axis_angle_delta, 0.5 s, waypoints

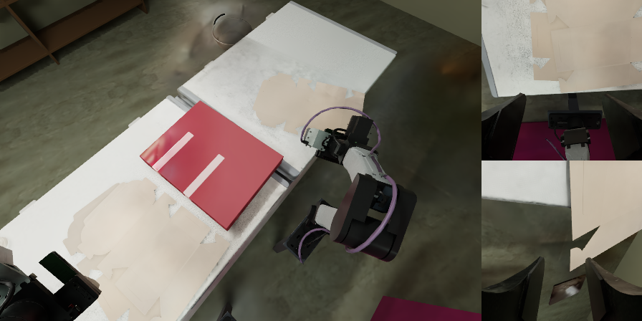R 110 -506 46, 39 -44 -81, 30 -77 56, 47. L 270 270 303, 47 0 -88, -2 -100 -1, 87. Camera 90 18 777, 29 -31 -91, -72 -69 0

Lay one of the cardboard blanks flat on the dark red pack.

right position: 0.8 -1.5 0.4; rotation: -0.75 -0.45 0.49 11.0; gripper: 4.7
left position: 0.0 0.0 0.0; rotation: -0.53 -0.45 -0.71 0.1
